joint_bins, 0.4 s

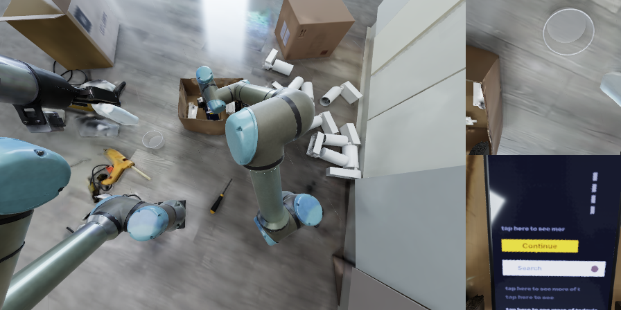R joints 112 -47 84 -139 -93 11, 651 86 12, 19 4 -98, -20 98 0, 87. L joints 72 -127 113 -103 -82 -16, 372 367 423, 46 1 -89, -2 100 1, 88. Camera 76 6 771, 29 -6 -96, -7 -100 4

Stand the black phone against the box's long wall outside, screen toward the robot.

129 124 135 125 128 128 254 128 128 128 128 128 128 255
